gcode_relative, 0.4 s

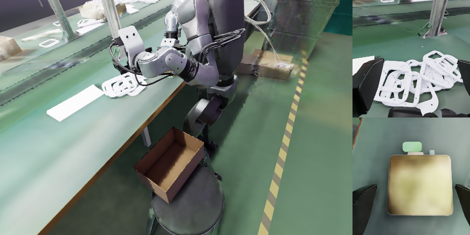R 121 98 20, -17 38 -91, 92 39 -1, 81. L 152 284 141, 91 -33 -26, -34 -94 4, 82. Camera -294 632 424, 41 -54 -73, -82 -57 -4

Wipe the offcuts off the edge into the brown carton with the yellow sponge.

T1 G91 G1 X26.6 Y-49.7 Z40.5 A0.7 B0.2 C-3.4 S81.7
T2 G91 G1 X-4.5 Y-9.6 Z-6.5 A1.1 B1.3 C-2.9 S81.8
